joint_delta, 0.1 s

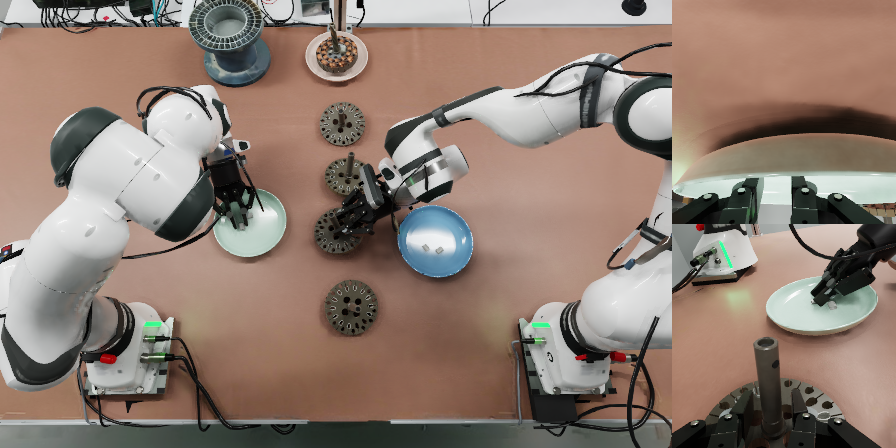R joints -3 50 56 -125 88 163 -150, 265 18 56, -27 81 -51, 96 22 -15, 36. L joints 112 -48 -134 -120 -55 89 0, 285 281 19, -75 -22 -62, 28 -96 -1, 25. Camera -93 25 1043, 34 0 -94, 0 -100 0

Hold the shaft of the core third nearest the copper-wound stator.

R500500500500500499500496 L499500500500500500500497
